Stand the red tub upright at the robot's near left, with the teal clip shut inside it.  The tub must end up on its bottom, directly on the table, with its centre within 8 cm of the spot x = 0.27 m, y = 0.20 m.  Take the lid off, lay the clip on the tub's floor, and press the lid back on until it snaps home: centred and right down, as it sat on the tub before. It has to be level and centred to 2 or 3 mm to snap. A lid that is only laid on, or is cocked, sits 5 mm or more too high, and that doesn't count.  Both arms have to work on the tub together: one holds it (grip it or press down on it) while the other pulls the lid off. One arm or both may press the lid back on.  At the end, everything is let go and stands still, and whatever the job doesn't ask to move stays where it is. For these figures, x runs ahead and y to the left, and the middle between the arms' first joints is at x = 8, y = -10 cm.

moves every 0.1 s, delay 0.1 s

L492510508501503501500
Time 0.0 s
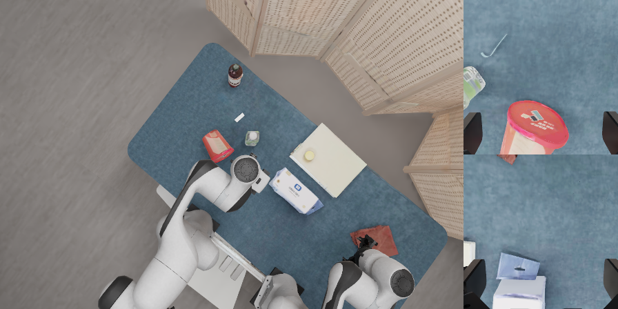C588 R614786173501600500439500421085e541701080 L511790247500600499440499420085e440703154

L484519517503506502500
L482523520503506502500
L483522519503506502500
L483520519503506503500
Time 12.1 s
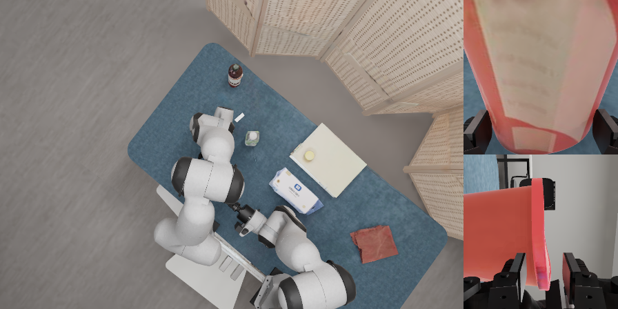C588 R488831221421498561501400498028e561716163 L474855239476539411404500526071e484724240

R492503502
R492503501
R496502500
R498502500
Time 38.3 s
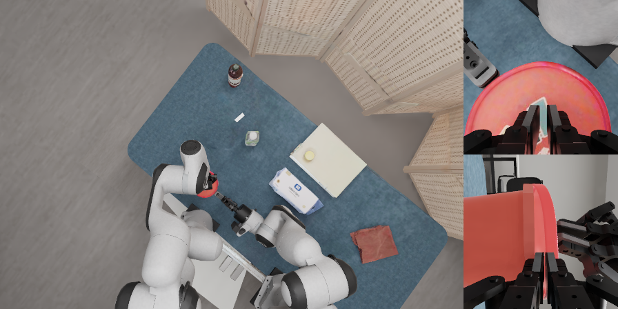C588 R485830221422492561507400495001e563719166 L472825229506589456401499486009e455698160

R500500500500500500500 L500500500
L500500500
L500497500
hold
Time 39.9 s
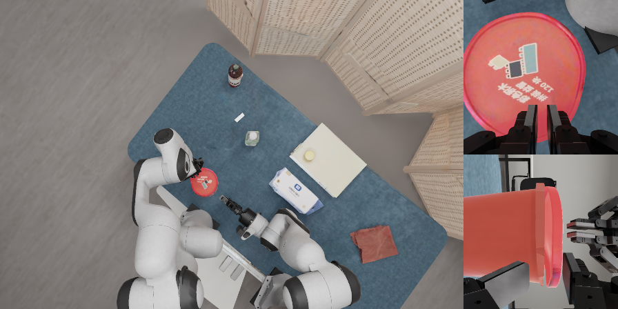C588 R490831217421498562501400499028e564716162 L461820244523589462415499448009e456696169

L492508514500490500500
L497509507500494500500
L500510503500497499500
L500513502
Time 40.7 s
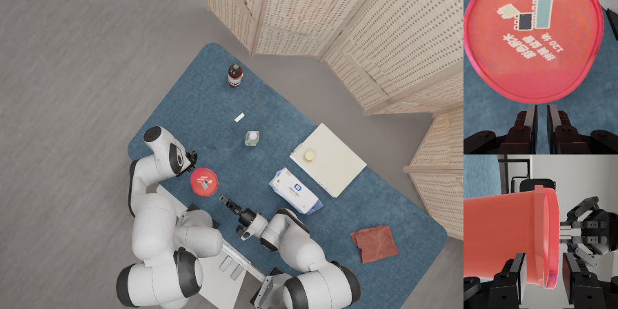C588 R490831217421498561501400499028e564716162 L458827248527589465421500438009e456695179

L501509502
L501506502
L501502501
hold
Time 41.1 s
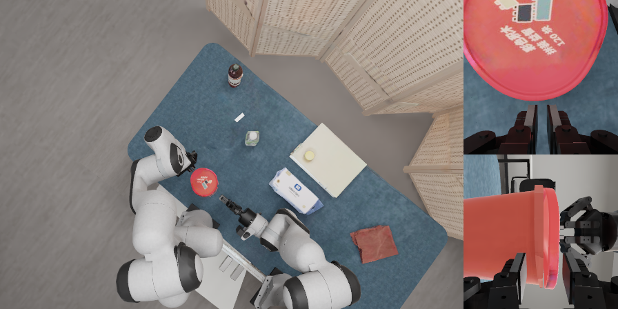C588 R490831217421498561501400499028e564716162 L458830249527589465422499438009e456695181

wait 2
L504500505501506500500
L508499509501512500500
L510500510499514500500
L509500508499515500500
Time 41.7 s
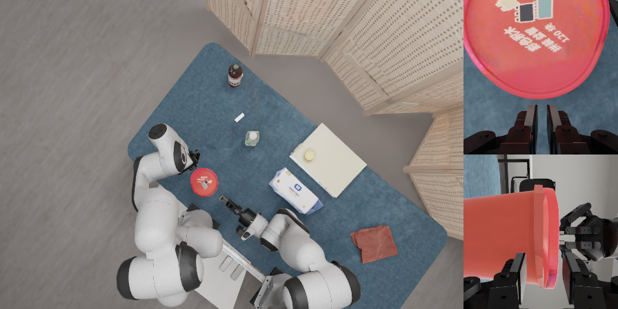C588 R490831217421498561501400499028e564716162 L461829251523590462414500449009e457695183

L508500505499515500500
L510498504500514501500
L507499502499508501500
L502500498
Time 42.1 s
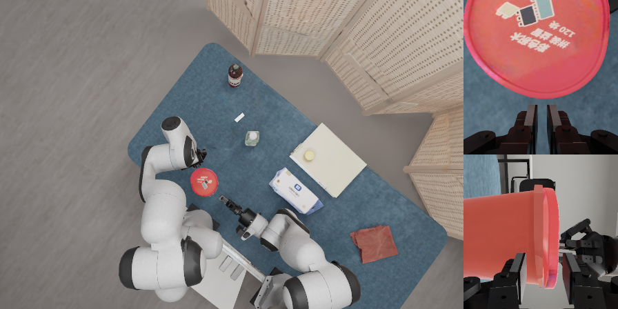C588 R490831217421498561501400499028e564716162 L464829253515590458406500466009e458695187

L500501493
L501500492
L502500493
L501500495
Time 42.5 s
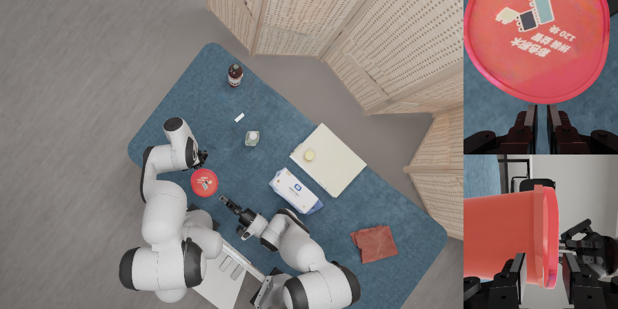C588 R490831217421498561501400499028e564716162 L465829251515589458406500466009e458695186

L502500495
L502500494
L502500495
L501501497
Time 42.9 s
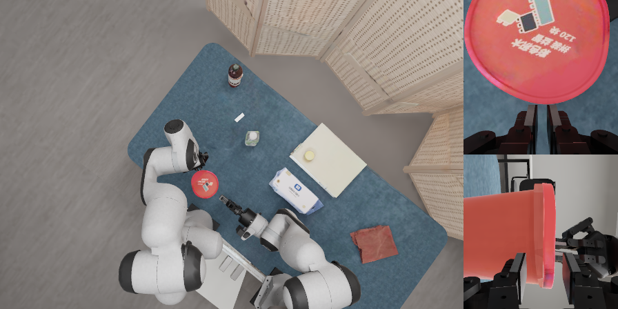C588 R490831217421498561501400499028e564716162 L465829249515589458406500466009e458695184

hold
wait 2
L499499503
L497498506
L498482505
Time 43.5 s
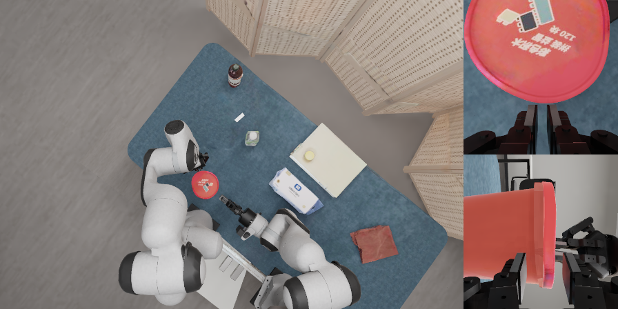C588 R490831217421498561501400499028e564716162 L465828250515590458406500466009e457695180

L499468501
L504467485
L508478472
L508493474
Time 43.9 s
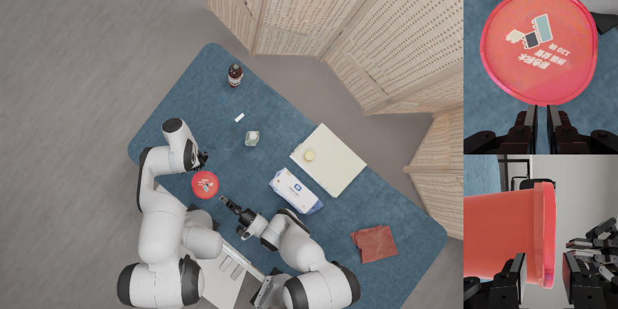C588 R490831217421498561501400499028e564716162 L467818245515589458406500466009e457696172

L508497476
L510498473
L513500465
L513503468
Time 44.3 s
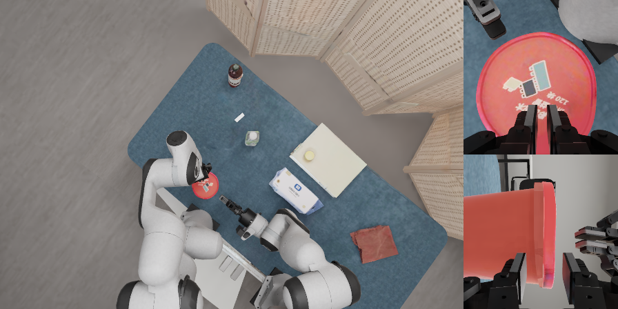C588 R490831217421498561501400499028e564716162 L471817234515589458406499466009e455699159

L510504473
L509506479
L505509489
L502511497
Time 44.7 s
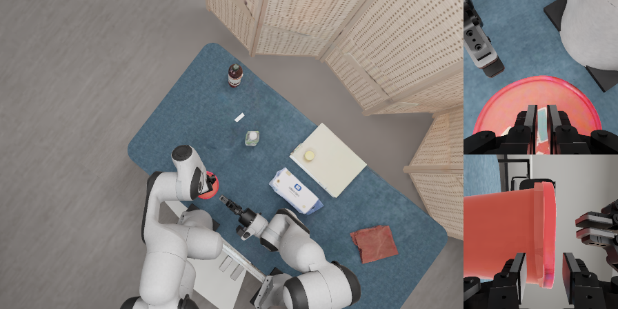C588 R490831217421498561501400499028e564716162 L474820225515590458406499466009e454702150

L500510502
L501508501
L501507501
L501505500
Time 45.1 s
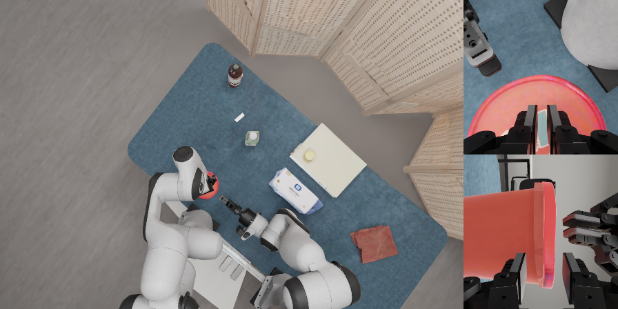C588 R490831217421498561501400499028e564716162 L474824226514590458406499466009e455701152

L501506500
L501505501
L501506500
L501506501
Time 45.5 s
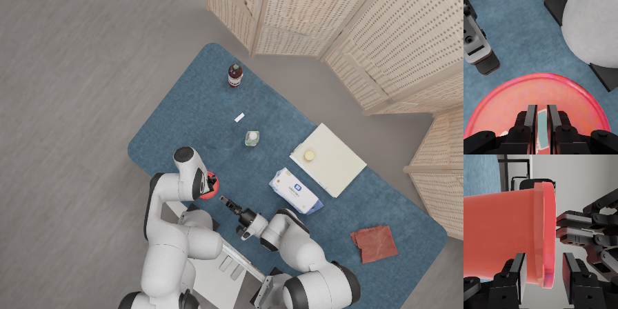C588 R490831217421498561501400499028e564716162 L474826226514589458406499466009e455700153

L501506501
L501505501
L501504500
L500502500
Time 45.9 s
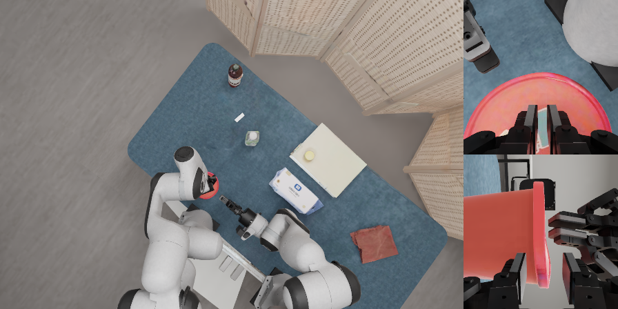C588 R490831217421498561501400499028e564716162 L474827226514589458406499466009e455700155

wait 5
L500504500
L500506500
L500506500
L500506500
L500506500
L500506500
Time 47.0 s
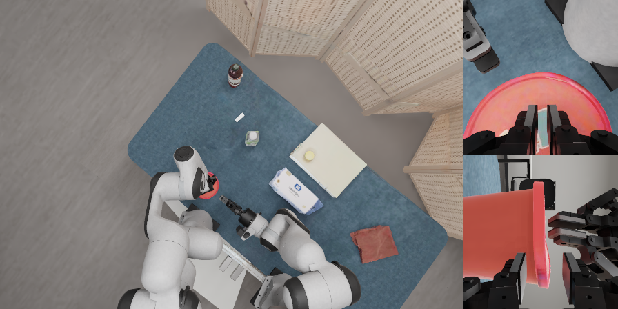C588 R490831217421498561501400499028e564716162 L474827226515589458406499466009e455700155

L500506500
L500506500
L500506500
L500506500
R504500497500500500540 L499491502501500499540
R508500494500500500540 L498477505501500499540
R509500493500500500540 L498472506501500500540
R509499493500500500540 L497469505499500501540
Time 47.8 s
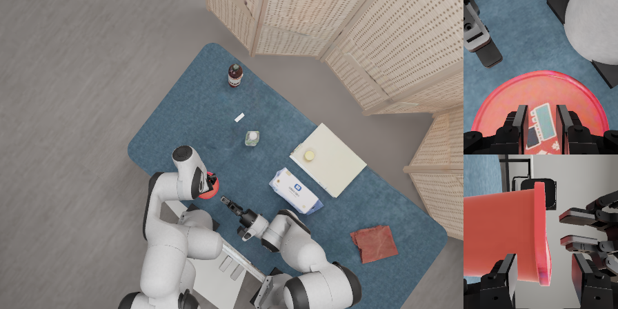C588 R492831215421498562501400499050e565715162 L473820228515590459406501466031e454701151

R507499494500500500535 L497474504499500500540
R507498494500500500526 L497473505499500500540
R505499496500500501516 L497483502500500500536
R504499497501500501507 L499488501500500500527
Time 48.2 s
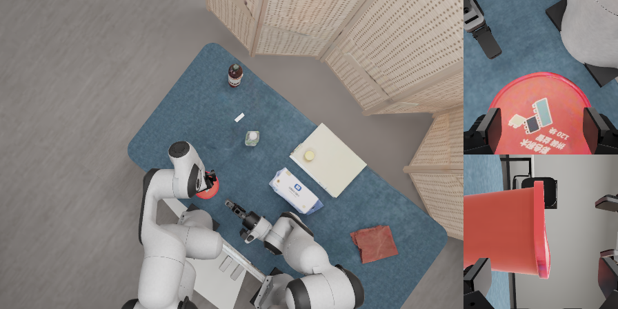C588 R495831213421499562501400500085e566714161 L473811229515590458406500466068e454703147

R504500497 L499489501500500500517
R504501496 L499485502500500500508
R503501496 L498487501
R502500497 L498491501
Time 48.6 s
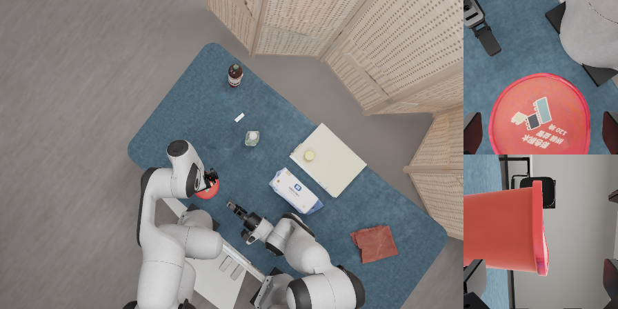C588 R496831212421498562502400499085e567714161 L472806230515590459406500466085e454704146

R503500498 L498492501
R503500498 L499492501
R503500498 L499491500
R502500497 L499491500
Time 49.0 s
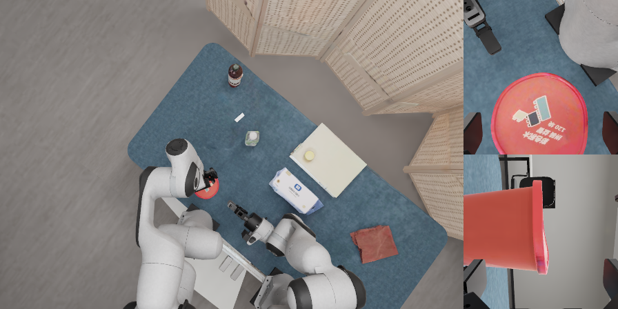C588 R497831212421498562502400499085e567714161 L472804231515590459406500466085e454704145

R502500498 L499494500
L499498500
hold
hold
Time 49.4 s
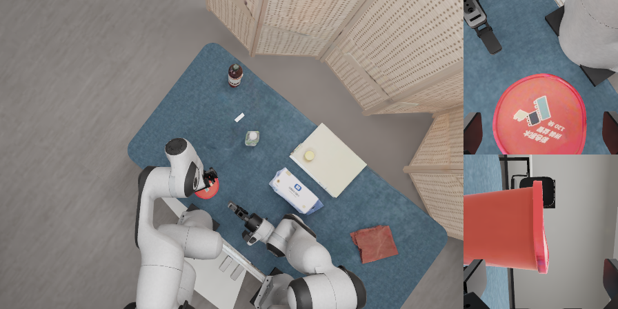C588 R497831211421498562502400499085e567714161 L472802231515590459406500466085e454704145

hold
hold
hold
hold
hold
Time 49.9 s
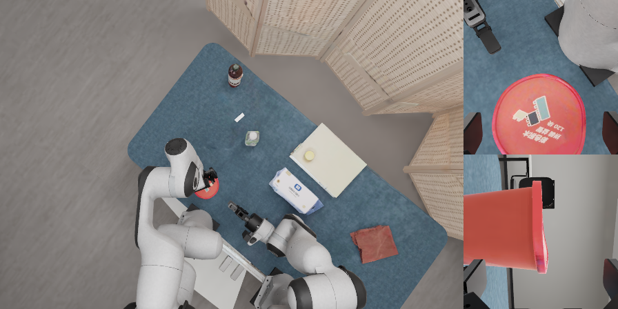C588 R497831211421498562502400499085e567714161 L472802231515590459406500466085e454704145

hold
hold
hold
hold
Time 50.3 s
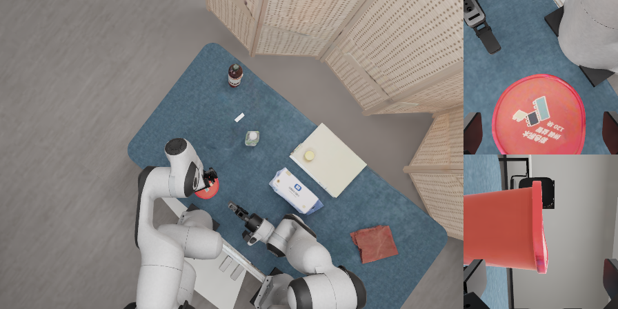C588 R497831211421498562502400499085e567714161 L472802231515590458406500466085e454704145

hold
hold
hold
hold
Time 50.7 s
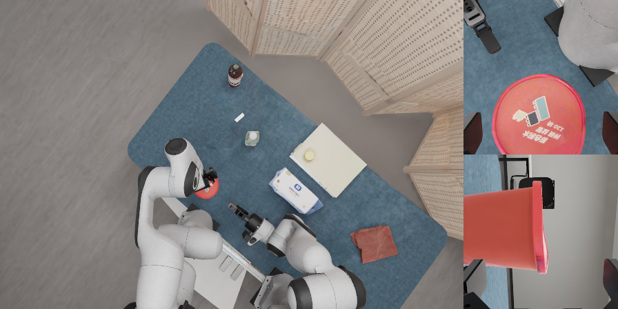C588 R497831211421498562502400499085e567714161 L472802231515590458406500466085e454704145

hold
hold
hold
hold
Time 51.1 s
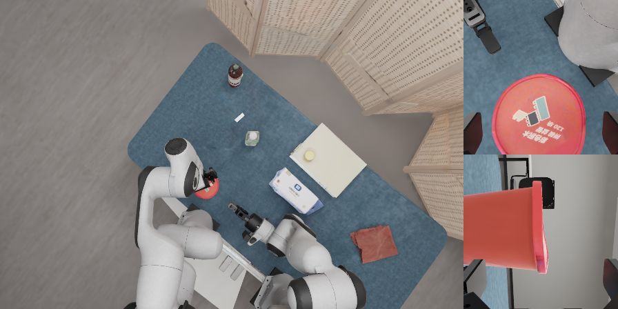C588 R497831211421498562502400499085e567714161 L472802231515590458406500466085e454704145

done
